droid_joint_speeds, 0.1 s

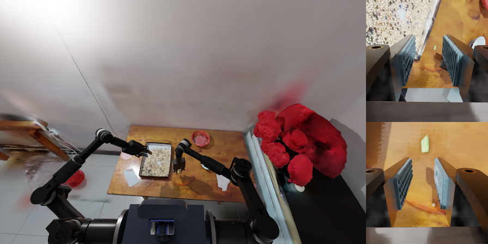R joints -11 97 -48 81 83 42, 428 -37 56, 0 1 -100, 23 -97 -1, 24. L joints -11 33 -92 66 -73 126, 475 186 268, 17 -49 -86, 29 -80 52, 29. Camera -46 -56 1266, 64 -1 -77, 1 -100 2

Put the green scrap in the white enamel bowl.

[-0.22, 0.40, 0.84, -0.12, -0.21, -0.59, 0.69, 0.00, 0.00, 0.00, 0.00, 0.00, 0.00, 0.64]
